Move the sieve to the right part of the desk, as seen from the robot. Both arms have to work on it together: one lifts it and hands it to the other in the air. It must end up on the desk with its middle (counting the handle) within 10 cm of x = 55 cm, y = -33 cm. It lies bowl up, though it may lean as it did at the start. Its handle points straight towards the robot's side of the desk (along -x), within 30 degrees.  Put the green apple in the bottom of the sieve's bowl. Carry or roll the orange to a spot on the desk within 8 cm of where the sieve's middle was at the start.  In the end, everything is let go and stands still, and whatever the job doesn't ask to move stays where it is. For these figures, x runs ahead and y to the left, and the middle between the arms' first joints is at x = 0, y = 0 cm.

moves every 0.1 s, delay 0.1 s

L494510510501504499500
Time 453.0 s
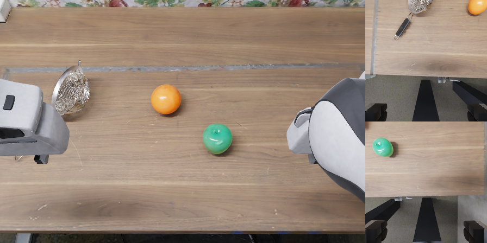C558 R562625311500600497600500497078e560537198 L434622311501600500600499502078e435538196

L488520521502508497500
L479537536503514495500
L472551548503519494500
L467563556502522493500
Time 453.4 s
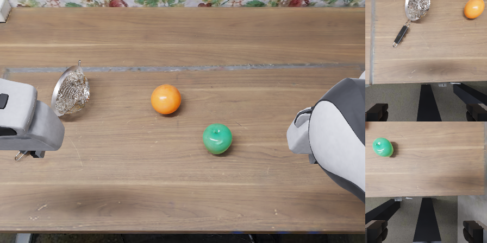C558 R562625311500600497600500497078e560537198 L429627318504600506600496491078e434536204

L466568562502523493500
L466569567502524493500
L465569570503524494500
L464569571503525495500
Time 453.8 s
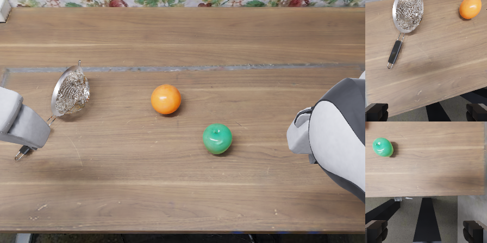C558 R562625311500600497600500497078e560537198 L420644333515598509594488468078e430532230

L463570572503525495500
L466568569503522497500
L469566567503519498500
L476559558502514499500
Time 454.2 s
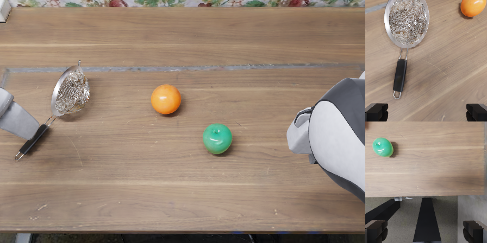C558 R562625311500600497600500497078e560537198 L411661351523597509584485448078e431538259

L482552550501510499500
L489539538500506499500
L493529528500503498500
L496518518
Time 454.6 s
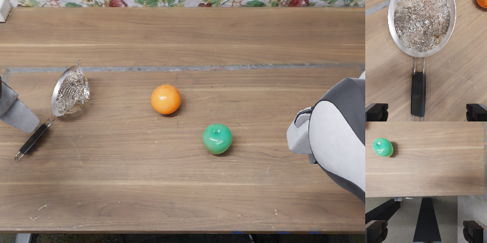C558 R562625311500600497600500497078e560537198 L407673362523597508580486442078e432546276

L498510511
L499506506
L500505503
L500505502
